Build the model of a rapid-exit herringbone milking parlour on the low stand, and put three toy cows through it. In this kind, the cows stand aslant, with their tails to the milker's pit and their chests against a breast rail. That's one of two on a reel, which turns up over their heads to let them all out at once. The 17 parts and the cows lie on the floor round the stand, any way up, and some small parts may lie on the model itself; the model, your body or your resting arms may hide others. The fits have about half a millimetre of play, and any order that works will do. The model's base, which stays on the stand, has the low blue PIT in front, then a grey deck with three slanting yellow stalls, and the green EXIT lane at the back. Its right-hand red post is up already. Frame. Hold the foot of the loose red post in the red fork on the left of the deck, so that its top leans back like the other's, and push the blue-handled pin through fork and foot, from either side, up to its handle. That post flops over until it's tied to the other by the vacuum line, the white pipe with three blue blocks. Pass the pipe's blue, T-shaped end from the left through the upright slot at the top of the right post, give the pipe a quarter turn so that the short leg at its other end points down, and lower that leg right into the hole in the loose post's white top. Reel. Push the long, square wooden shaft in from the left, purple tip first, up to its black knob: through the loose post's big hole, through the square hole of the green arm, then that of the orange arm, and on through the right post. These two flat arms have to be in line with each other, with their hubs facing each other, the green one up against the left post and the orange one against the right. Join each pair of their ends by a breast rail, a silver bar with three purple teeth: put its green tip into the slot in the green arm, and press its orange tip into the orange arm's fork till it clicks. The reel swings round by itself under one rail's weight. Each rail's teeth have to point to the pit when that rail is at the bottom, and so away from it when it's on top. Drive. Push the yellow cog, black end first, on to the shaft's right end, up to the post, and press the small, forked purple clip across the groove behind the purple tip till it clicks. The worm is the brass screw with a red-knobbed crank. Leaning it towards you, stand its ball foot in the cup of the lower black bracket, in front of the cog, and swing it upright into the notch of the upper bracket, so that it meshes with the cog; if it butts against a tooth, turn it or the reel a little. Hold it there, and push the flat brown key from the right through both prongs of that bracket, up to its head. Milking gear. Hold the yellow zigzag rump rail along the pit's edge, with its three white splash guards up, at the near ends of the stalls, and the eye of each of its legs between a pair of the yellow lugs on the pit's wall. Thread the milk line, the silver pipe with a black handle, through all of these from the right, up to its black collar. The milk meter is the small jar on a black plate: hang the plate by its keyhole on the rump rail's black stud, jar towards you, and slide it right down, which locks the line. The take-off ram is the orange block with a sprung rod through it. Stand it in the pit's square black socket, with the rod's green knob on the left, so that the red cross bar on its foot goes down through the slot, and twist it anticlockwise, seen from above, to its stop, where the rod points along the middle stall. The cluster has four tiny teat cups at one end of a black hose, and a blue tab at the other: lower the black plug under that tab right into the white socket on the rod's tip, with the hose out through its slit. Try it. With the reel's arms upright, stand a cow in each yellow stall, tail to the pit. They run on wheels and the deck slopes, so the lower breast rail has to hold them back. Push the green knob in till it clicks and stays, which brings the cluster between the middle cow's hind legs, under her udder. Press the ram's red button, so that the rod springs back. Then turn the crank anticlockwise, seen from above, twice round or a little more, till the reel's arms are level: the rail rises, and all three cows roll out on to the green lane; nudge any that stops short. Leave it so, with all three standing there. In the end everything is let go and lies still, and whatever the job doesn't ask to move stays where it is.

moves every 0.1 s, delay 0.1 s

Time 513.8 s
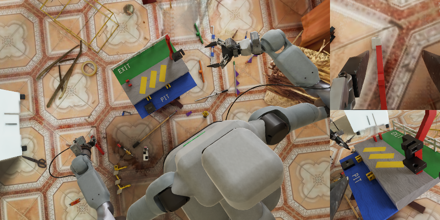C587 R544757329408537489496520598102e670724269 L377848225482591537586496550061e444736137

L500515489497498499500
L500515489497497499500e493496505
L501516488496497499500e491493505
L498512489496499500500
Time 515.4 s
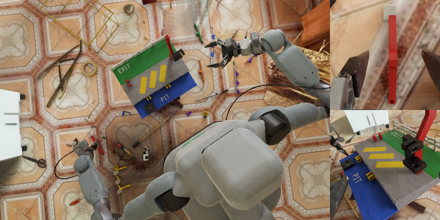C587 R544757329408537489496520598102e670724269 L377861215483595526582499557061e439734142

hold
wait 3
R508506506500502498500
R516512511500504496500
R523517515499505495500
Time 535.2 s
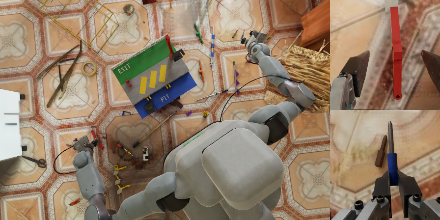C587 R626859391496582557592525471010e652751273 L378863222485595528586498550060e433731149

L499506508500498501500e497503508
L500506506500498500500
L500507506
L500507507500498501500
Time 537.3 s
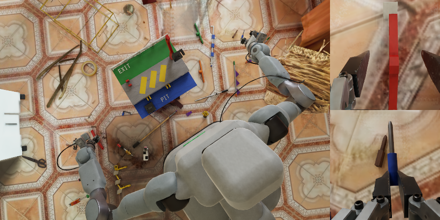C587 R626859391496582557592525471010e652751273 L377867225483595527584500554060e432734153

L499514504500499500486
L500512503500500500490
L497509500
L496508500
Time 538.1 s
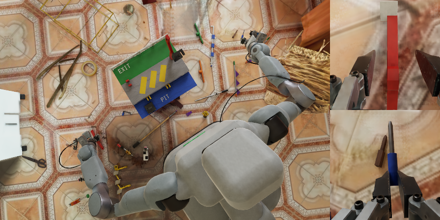C587 R626858391496582557592525471010e652751273 L377875228483595527584500555047e433740158

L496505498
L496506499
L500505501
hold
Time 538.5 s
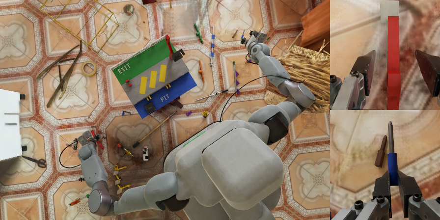C587 R626858391496582557592525471010e652751273 L376877228483595527584500555047e433741161

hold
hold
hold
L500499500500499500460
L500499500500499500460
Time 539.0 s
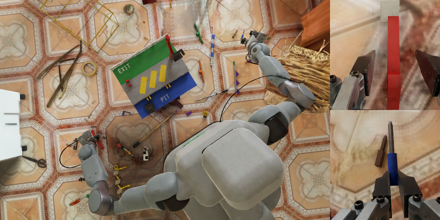C587 R626858391496582557592525471010e652751273 L376877228482595527584500555041e433741161

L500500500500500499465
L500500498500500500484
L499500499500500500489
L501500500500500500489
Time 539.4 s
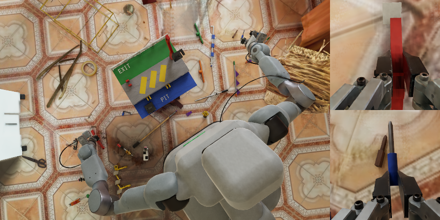C587 R626858391496582557592525471010e652751273 L376877228482595527584500555012e433741161

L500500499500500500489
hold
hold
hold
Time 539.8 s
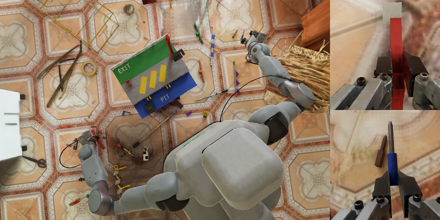C587 R626858391496582557592525471010e652751273 L376877228483595527584500555012e433740160

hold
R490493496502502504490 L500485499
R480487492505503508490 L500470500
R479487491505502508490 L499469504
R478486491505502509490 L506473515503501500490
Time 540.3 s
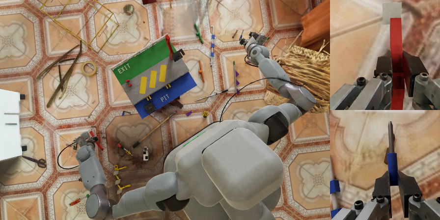C587 R622856389492579560589532469010e654752269 L375870227482595527583500555012e432736157

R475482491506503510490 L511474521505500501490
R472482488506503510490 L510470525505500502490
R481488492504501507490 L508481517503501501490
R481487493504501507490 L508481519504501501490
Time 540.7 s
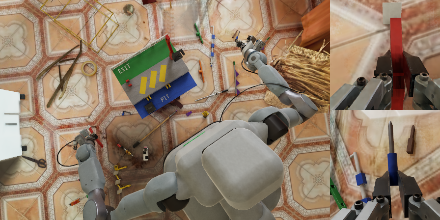C587 R612850385485573567583546468010e655753261 L378859234481593531583499555012e431730152

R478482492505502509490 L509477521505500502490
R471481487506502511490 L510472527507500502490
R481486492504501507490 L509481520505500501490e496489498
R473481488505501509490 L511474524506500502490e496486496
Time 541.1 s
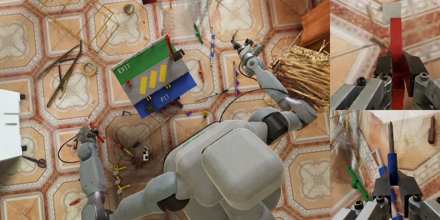C587 R604844382479566572576558470010e655754253 L381851242479590538583496556012e430726150

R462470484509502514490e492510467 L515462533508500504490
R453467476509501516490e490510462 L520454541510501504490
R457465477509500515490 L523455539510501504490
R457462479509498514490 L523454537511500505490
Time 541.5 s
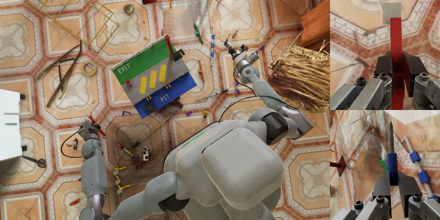C587 R589833374469552579563574476011e652757242 L386836254473584547583495556012e429720148

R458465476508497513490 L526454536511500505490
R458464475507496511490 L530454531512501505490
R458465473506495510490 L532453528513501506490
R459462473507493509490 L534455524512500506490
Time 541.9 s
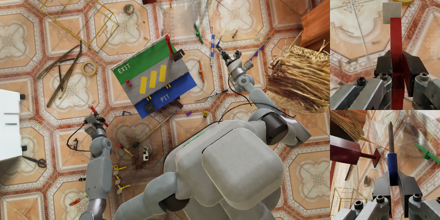C587 R573818365458536583549586488011e650758232 L395817267466572560583493556012e429715145

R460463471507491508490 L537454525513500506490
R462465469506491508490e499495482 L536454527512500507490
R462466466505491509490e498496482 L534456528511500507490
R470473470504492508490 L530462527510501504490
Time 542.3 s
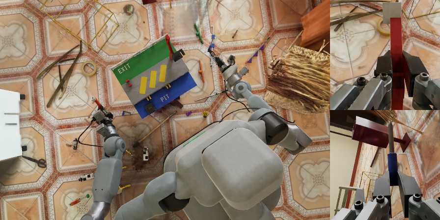C587 R557803353444522580539592502011e650756225 L407799277458557570583493556012e430713144

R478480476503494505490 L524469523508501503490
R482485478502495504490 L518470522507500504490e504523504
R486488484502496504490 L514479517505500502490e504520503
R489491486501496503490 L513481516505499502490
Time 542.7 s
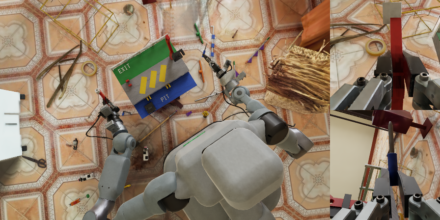C587 R549795344437514576532594509011e651754222 L416787285455547576583492554012e431720145

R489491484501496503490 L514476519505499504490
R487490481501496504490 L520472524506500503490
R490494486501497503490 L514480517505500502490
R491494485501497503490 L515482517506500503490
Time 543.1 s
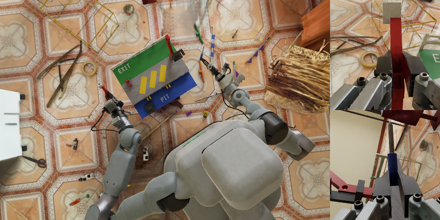C587 R545792338433510573527596512011e651752220 L421778292452540578583492555012e432729149

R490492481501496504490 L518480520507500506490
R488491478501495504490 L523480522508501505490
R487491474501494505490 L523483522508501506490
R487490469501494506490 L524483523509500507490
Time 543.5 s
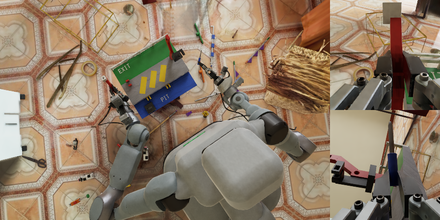C587 R541788331428504569521597516011e652751218 L428770300449528582584494554012e435739155

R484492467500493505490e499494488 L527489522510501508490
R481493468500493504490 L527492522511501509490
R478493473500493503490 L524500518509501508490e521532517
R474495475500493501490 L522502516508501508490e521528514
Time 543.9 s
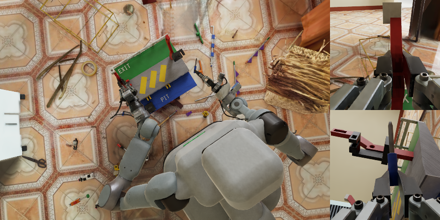C587 R535785318422499562513597518011e652749215 L439764309448507585585497552012e440751163

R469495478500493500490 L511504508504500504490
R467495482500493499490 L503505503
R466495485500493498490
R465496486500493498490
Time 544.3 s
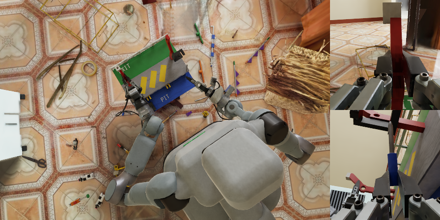C587 R523785310416500555513597519011e650751216 L443765312448501586586499552012e445757165

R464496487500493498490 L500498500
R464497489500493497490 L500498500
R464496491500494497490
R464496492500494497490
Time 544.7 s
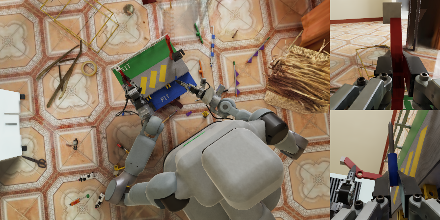C587 R509785306412505547516597520011e647757221 L443765312448500586586499552012e445757165

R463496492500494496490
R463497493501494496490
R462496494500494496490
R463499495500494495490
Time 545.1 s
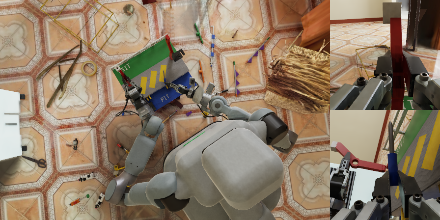C587 R495785303409512539521595521011e640765227 L443765312448500586586499552012e445757165

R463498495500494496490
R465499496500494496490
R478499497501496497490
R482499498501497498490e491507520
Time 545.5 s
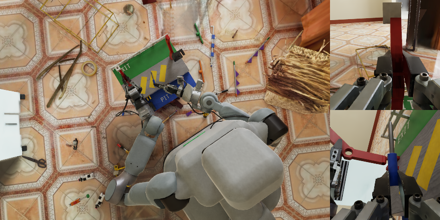C587 R481785302407518532526594523011e630772234 L443765312448500586586499552012e445757165

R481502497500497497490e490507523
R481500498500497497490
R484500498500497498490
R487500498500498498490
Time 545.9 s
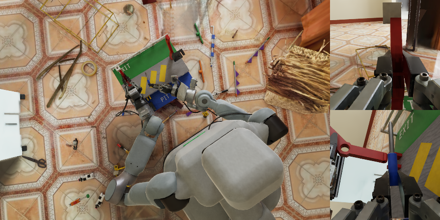C587 R474786301407521529529593524011e626775241 L443765312448500586586499552012e445757165

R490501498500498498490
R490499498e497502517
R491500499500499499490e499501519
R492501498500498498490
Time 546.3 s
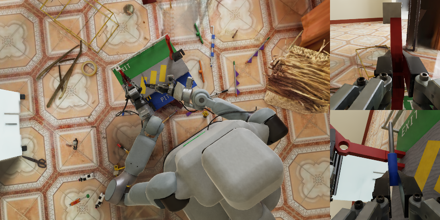C587 R470786301407523527530592525011e623777245 L443765312448500586586499552012e445757165

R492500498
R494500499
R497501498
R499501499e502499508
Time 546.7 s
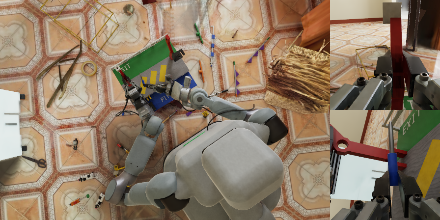C587 R468786301407524526531592525011e622777248 L443765312448500586586499552012e445757165

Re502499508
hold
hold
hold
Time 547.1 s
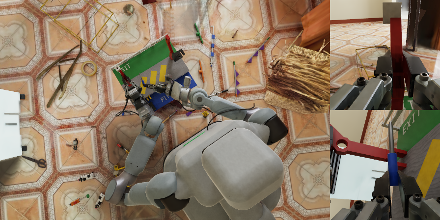C587 R468786301407525526531592525011e622777249 L443765312448500586586499552012e445757165

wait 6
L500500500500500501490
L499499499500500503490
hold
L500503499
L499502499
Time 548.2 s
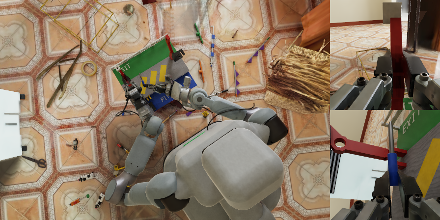C587 R467786301407525526531592525011e622777250 L443764312448499586586501552012e445757165

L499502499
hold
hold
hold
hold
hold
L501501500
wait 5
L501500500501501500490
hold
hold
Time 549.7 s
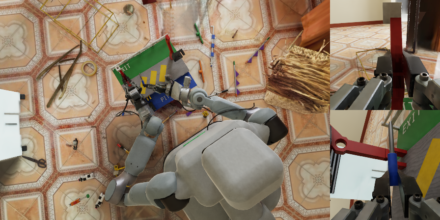C587 R467786301407525526531592525011e622777250 L443765312449498586586501551012e444757165

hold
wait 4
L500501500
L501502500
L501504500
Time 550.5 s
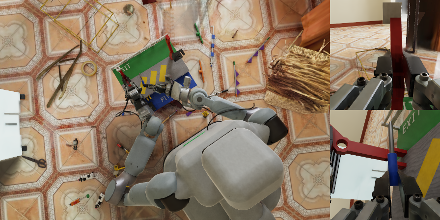C587 R467786301407525526531592525011e622777250 L443765312449498586586501551012e444757165

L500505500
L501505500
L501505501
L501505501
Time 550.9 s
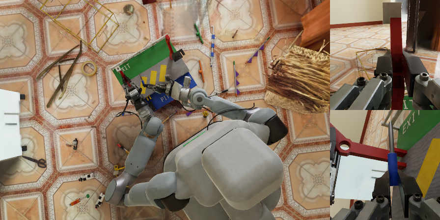C587 R467786301407525526531592525011e622777250 L443766312449497586586501551012e445757165

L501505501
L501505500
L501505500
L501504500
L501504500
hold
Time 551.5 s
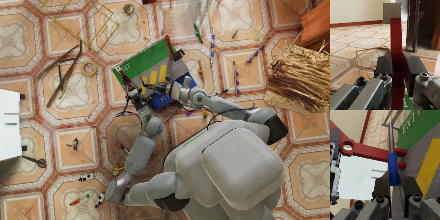C587 R467786301407525526531592525011e622777250 L443768312449498586586501551012e445757165

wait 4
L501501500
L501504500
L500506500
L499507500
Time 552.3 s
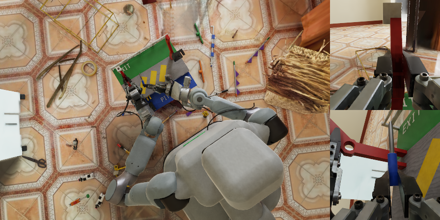C587 R467786301407525526531592525011e622777250 L443768312449498586586501551012e445758165

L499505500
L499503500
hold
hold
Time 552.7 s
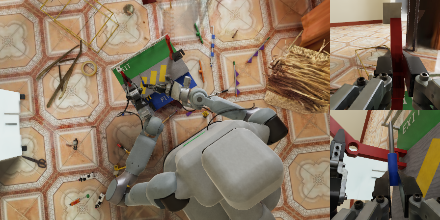C587 R467786301407525526531592525011e622777250 L443770312449498586586501551012e445758165

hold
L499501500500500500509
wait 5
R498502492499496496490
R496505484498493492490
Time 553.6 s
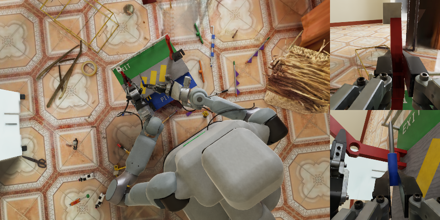C587 R467787300407526525532591525011e622777250 L443770312449498586586501551012e445758165

R495500482498492492490
R495499483498492493490
R496499487499494495490
R497499490499496496490e497499516
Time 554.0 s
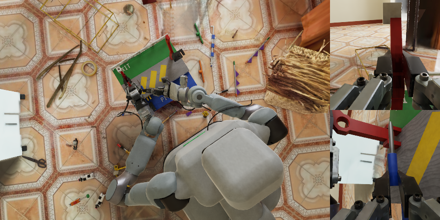C587 R466789293409538514541588525011e619778255 L443770312449498586586501551012e445758165

R497499490499496497490e498498517
R497499493500496497490
R498500492499496497490
R498499492499497497490
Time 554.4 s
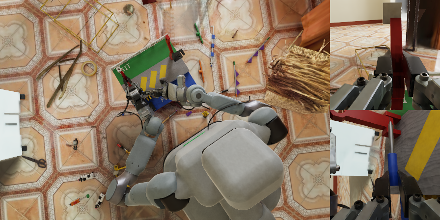C587 R465790290410544508544586526011e618778260 L443770312449498586586501551012e445758165

R497499492499497497490e496498515
R497497494e499497516
R499498499
R499499498
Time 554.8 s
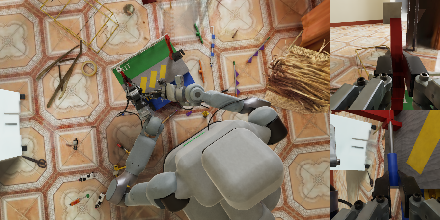C587 R465790288412547505546585526011e617777264 L443770312449498586586501551012e445758165

hold
hold
hold
L501500500
L501500501
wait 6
R497502499
R494505498501501501490
R492508498
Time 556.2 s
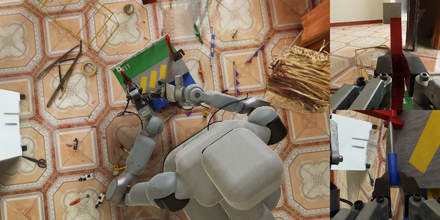C587 R464790288411546505546585527011e616777264 L444770312449498586586501551012e446758165

R493510496500502500490
R496507499
R497506497e499500503
R496507498500501500490e499500504
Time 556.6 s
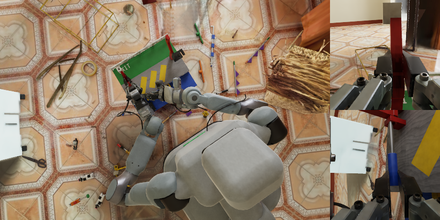C587 R461792287411545508545585527011e615778263 L444770312449498586586501551012e446758165

R496506498
R496507498501501500490
R495506499
R495507497
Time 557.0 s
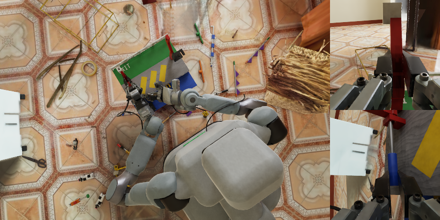C587 R459793286411544510545585527011e614778264 L444770312449498586586501551012e446758165

R498505499
R499502500
hold
hold
R501502501
R501502501
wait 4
R500501500501501500490
hold
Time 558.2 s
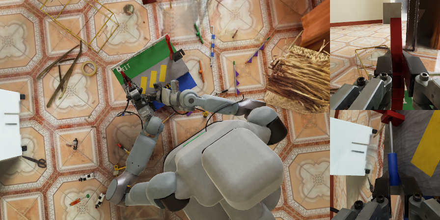C587 R458795286411544510545585527011e613779263 L444770312449498586586501551012e446758165

R500501497
hold
hold
hold
hold
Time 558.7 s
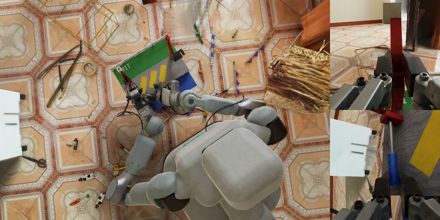C587 R458795286411545510546585527011e613779263 L444770312449498586586501551012e446758165

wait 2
R499500501
R498500502
R498500503
R497500505
R497500506e499498510
R497500507e499498512
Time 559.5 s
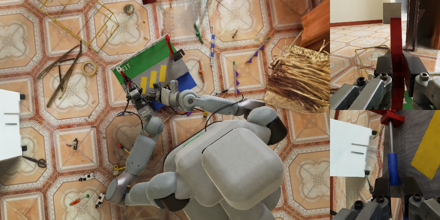C587 R457795286411544510545585527011e612779263 L444770312449498586586501551012e446758165

R499501505
hold
hold
hold
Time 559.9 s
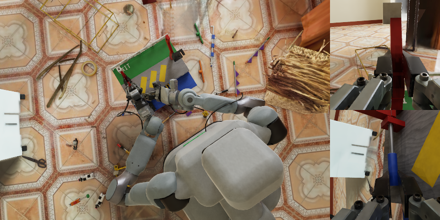C587 R457795288411544511545585527011e612778266 L444770312449498586586501551012e446758165

R500500502
R499500502
R498500504
R497500505
R497500506
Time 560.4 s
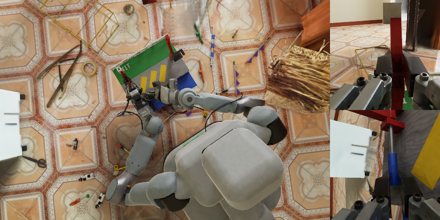C587 R456795288411544510546585527011e611778267 L444770312449498586586501551012e446758165

R497500505
R498500504e500498507
R499500502e501498506
hold
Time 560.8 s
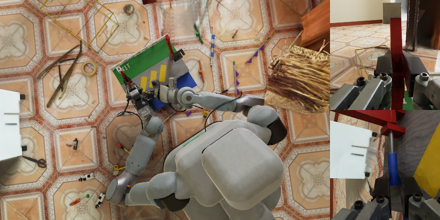C587 R455795290411544510545585527011e611778268 L444770312449498586586501551012e446758165

hold
hold
R498500505499500501508
R495500509
R495500513
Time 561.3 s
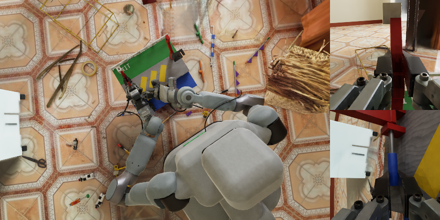C587 R455796290411544509545585527011e610778269 L444770312449498586586501551012e446758165

R495498514
R496498514
R497499510
R497500507e497498510
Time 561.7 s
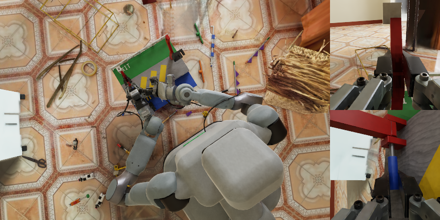C587 R453795293411544510545585527011e608778271 L444770312449498586586501551012e446758165

R497500507e497497511
R497500507
R498500505
R500500503
